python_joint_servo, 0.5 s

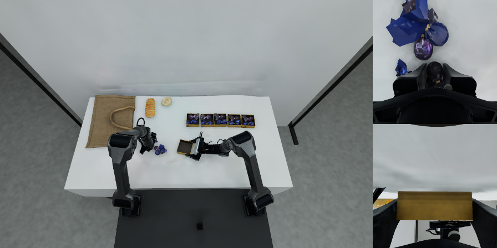R joints 19 141 -56 -57 -55 9, 326 10 22, 23 85 -48, -97 25 -1, 85. L joints -9 124 -62 3 34 -72, 335 255 16, 0 1 -100, -87 49 1, 27. Camera -116 29 1141, 48 0 -88, 0 -100 0
right.servo_j([0.327, 2.464, -0.979, -0.988, -0.967, 0.163])
right.gripper.move(0.085)
left.servo_j([-0.156, 2.161, -1.088, 0.056, 0.592, -1.249])
left.gripper.move(0.027)

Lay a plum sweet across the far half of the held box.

right.servo_j([0.327, 2.465, -0.979, -0.988, -0.964, 0.163])
right.gripper.move(0.083)
left.servo_j([-0.159, 2.005, -1.148, -0.040, 0.817, -1.196])
left.gripper.move(0.021)
